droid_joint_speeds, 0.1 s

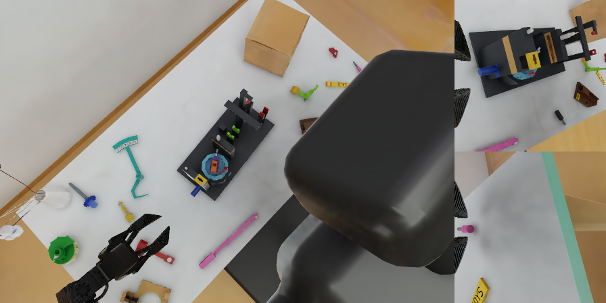R joints 5 -64 86 -68 77 45 2, 151 -564 31, 60 -17 -78, 28 96 0, 21. L joints 27 47 7 -99 -1 -22 -72, 243 251 217, 1 -74 -68, -99 10 -13, 31. Camera 140 119 1049, 14 -14 -98, -70 -71 0

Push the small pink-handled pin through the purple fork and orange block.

[-0.03, 0.05, -0.01, 0.07, -0.02, -0.04, -0.03, 0.77, 0.00, 0.00, 0.00, 0.00, 0.00, 0.00, 0.00, 0.68]
